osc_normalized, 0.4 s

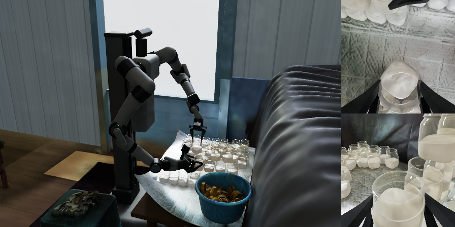R 364 -48 129, 77 63 -8, 64 -77 0, 56. L 327 96 185, 3 -39 -92, -100 -9 1, 44. Base. Camera 619 -1582 978, -25 91 -34, 97 26 0

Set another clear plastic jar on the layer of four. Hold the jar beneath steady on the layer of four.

[0.000, 0.000, 0.000, 0.000, 0.000, 0.000, -0.10, 0.106, -0.222, 0.236, 0.014, -0.014, 0.274, 0.14, 0.000, 0.000, 0.000]
